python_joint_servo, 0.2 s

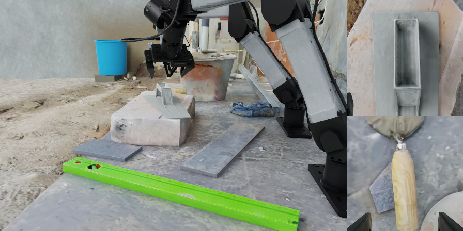R joints -28 131 132 -73 7 -32, 442 -460 143, 20 -25 -95, 3 -96 26, 55. L joints -33 118 109 -48 22 29, 401 -130 178, 22 -59 -78, -93 -37 1, 92. Camera 247 797 305, 14 -95 -27, -99 -14 0
right.servo_j([-0.486, 2.291, 2.295, -1.276, 0.130, -0.561])
right.gripper.move(0.055)
left.servo_j([-0.580, 2.053, 1.901, -0.842, 0.382, 0.504])
left.gripper.move(0.092)

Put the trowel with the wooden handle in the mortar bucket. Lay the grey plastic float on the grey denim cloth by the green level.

right.servo_j([-0.477, 2.310, 2.261, -1.244, 0.151, -0.586])
right.gripper.move(0.056)
